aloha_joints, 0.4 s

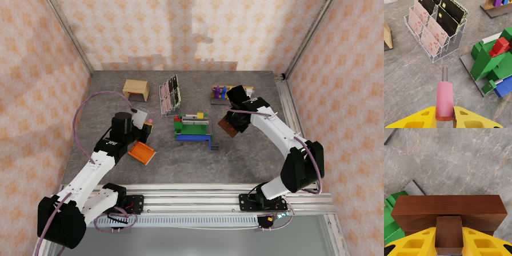R joints 23 87 72 -56 5 67, 312 -185 155, 33 4 -94, -65 -71 -26, 20. L joints -13 55 35 -16 8 5, 295 191 174, 73 -36 -58, -44 -90 1, 14. Camera -164 10 953, 49 -1 -87, -1 -100 1
[-0.226, 0.958, 0.618, -0.273, 0.139, 0.084, 0.15, 0.401, 1.514, 1.252, -0.980, 0.087, 1.162, 0.21]

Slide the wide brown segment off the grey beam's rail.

[-0.226, 0.958, 0.618, -0.273, 0.139, 0.084, 0.11, 0.258, 1.722, 1.362, -1.143, -0.188, 1.379, 0.08]
